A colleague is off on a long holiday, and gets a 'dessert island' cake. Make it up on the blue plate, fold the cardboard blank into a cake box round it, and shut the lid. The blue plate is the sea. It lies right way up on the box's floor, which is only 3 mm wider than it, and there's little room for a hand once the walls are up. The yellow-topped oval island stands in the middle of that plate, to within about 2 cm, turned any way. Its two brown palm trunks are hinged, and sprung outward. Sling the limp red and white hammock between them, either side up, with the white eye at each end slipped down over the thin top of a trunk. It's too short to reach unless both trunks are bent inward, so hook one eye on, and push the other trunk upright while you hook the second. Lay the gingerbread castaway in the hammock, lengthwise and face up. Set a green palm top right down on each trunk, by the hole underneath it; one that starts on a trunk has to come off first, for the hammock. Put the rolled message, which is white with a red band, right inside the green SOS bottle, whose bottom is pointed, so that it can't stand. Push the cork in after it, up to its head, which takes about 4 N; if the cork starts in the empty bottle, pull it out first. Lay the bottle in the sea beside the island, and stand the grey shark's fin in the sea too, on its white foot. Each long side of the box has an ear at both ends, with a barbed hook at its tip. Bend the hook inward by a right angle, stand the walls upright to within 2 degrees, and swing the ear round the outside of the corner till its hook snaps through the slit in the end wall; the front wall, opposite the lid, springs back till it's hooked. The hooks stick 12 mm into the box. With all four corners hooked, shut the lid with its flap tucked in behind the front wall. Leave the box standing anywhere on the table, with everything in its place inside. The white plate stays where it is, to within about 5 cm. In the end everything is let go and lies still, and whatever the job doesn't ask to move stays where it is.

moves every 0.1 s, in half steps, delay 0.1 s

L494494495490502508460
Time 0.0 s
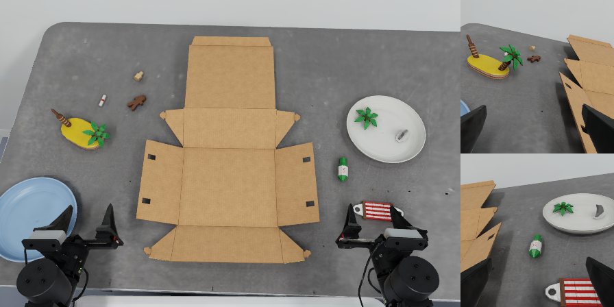C563 R576689311498526597599514499088 L433687312510522597597478495088

L491486489480504516460
L486470482467510530460
L482462478459512539473
L479476473452514543485
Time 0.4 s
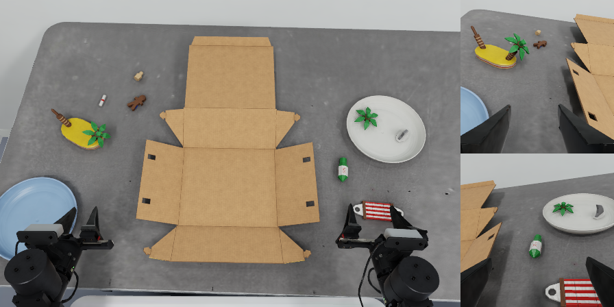C563 R576689311498526597599514499088 L429685309507544590600492495033

L476490470450514543495
L475498469448514545500
L472496469450514546500
L470496470450514546500
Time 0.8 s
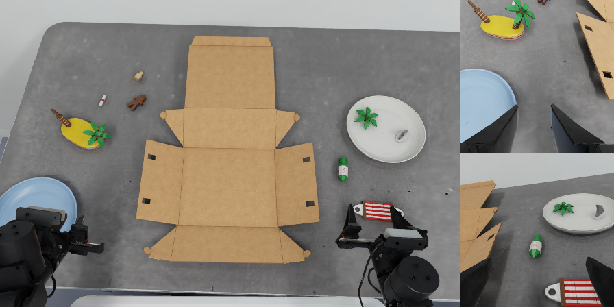C563 R576689311498526597599514499088 L426685304501570572598513486029

L470498470450512546500
L470508470451512545500
L466516469451510545500
L468536473455510540500
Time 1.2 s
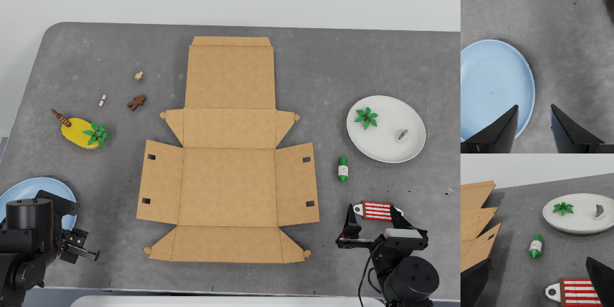C563 R576689311498526597599514499088 L421687298484588545590532469029

L472550477458508537500
L481544485470506527500
L485530492482504519500
L492508500493502510500
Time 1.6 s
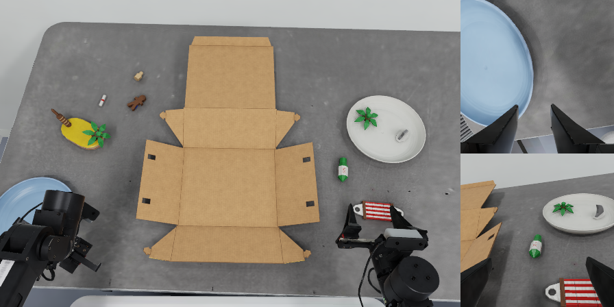C563 R576689311498526597599514499088 L417697293467592522579540454029

L496496504
L499492507
L500492506
L500492506
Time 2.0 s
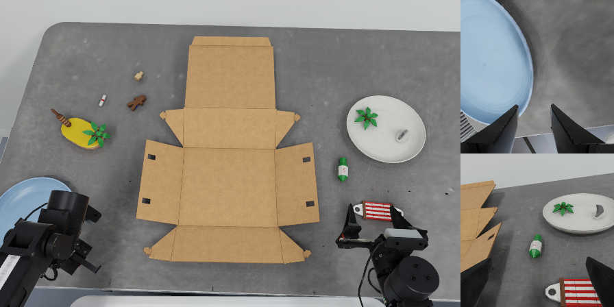C563 R576689311498526597599514499088 L416699293464591520578541453029

L500492506
L500492506
L500492506
L500492506
L499494504
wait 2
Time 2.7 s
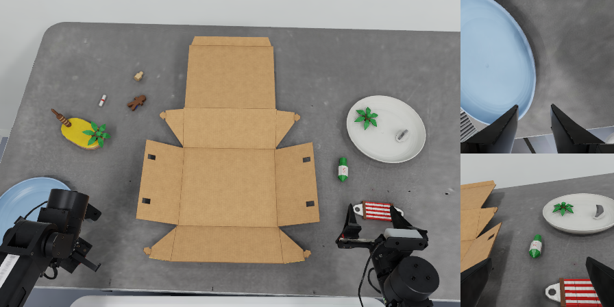C563 R576689311498526597599514499088 L416698293464591521578542453029

hold
L498516509
L495532517
L494544524
L493548529
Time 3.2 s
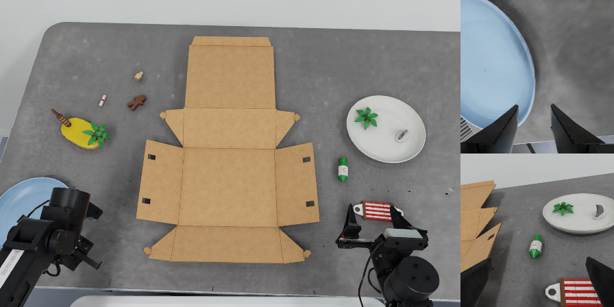C563 R576689311498526597599514499088 L415702296463591520578542453029

L494538524
L495530517
L495524509
L496524504
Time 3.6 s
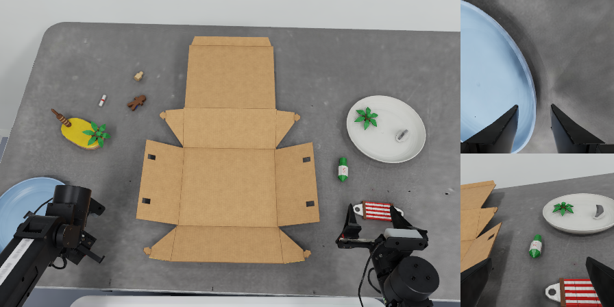C563 R576689311498526597599514499088 L413708299463591521578542454029

L497516503
L501508501
L503504500
L503504497
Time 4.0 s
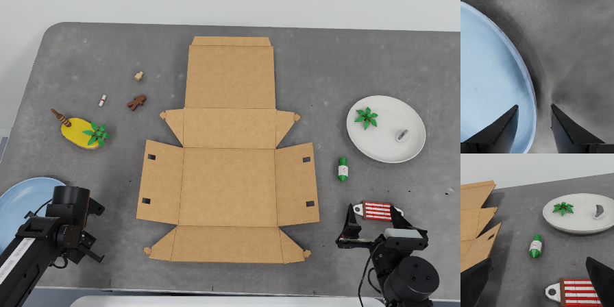C563 R576689311498526597599514499088 L413710300463591521578542454029

L501504499
L501504499
L503504497
L504504498
L503504497
L501504499
L503504497
L503504497
L503504497
L503504497
L503506497
L503506497
L501504499
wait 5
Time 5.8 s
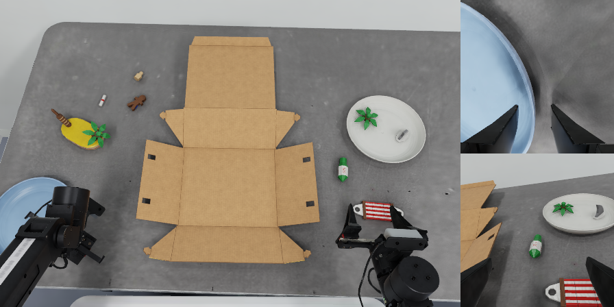C563 R576689311498526597599514499088 L413710299464591521578542453029

hold
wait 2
L500500500500500500471
L500500500500500500471
L500500500500500500485
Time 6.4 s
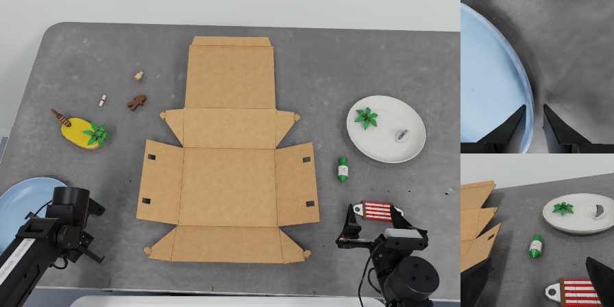C563 R576689311498526597599514499088 L413710299464591521578542453004

hold
hold
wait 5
L500478500
L500456500
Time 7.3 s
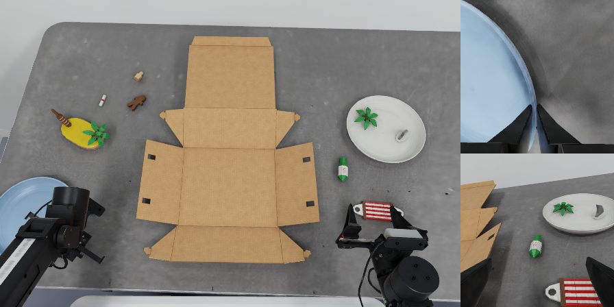C563 R576689311498526597599514499088 L413710299465591520578541453004

L510438504501504501497
L520434505501508501497
L547446505500520503497
L570458510500530503497
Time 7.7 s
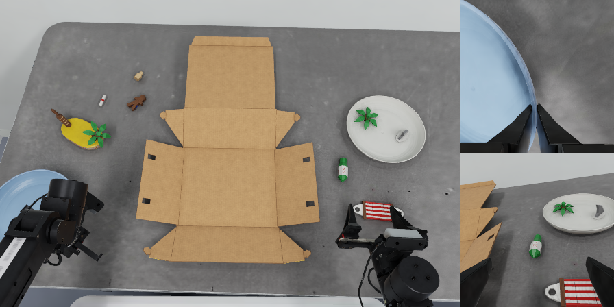C563 R576689311498526597599514499088 L417700300466591522576540448004

L580470511503534503497
L583474513503534503497
L584482515503534503497
L584486517506534503497
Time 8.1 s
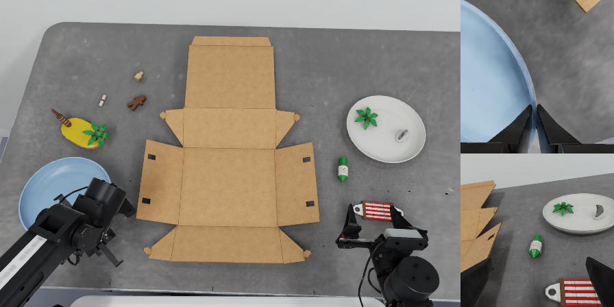C563 R576689311498526597599514499088 L436695301474592530558539429004

L584490517506534503497
L589490521507536501497
L590490523507536501497
L592490521507536501497
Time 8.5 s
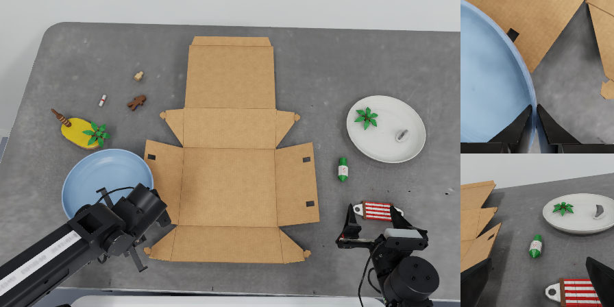C563 R576689311498526597599514499088 L450695303481592534541539418004

L593490523507538501497
L593490523506538500497
L594492521506540500497
L596496520504540498497
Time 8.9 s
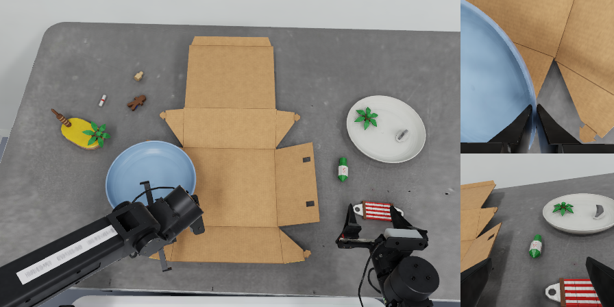C563 R576689311498526597599514499088 L470695306491592539516540410004

L597504518504540498497
L596512520506540497497
L591520519506538497497
L589524519506534497497
